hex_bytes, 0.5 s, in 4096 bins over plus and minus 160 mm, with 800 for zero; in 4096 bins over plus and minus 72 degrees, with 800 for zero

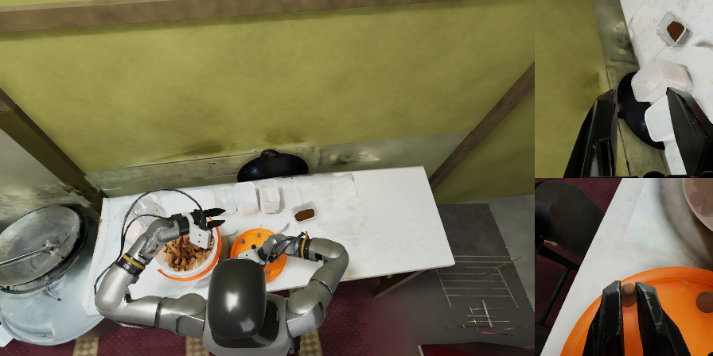R -76 1046 257, -59 73 -34, -47 2 88, 9. L -134 804 354, 81 40 42, -12 82 -56, 30. Camera 1114, 0 86 52, 100 0 0

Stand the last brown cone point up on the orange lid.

74C80C819800800800F078008008008008008009FB
